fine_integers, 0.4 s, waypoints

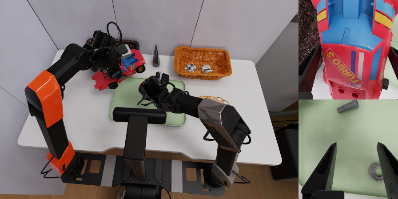R 308 -27 118, 66 19 -73, -5 -96 -29, 53. L 378 126 201, 52 -31 -80, -79 -53 -30, 90. Camera -109 -34 799, 49 3 -87, 8 -100 1
30776,-2686,11788,-26923,2114,-9971,5319,37836,12567,20088,25572,-15129,9981,8995

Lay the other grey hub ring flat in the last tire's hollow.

28319,-4544,8695,-28618,5798,-4744,5354,37852,12583,20069,25588,-15131,9977,4992
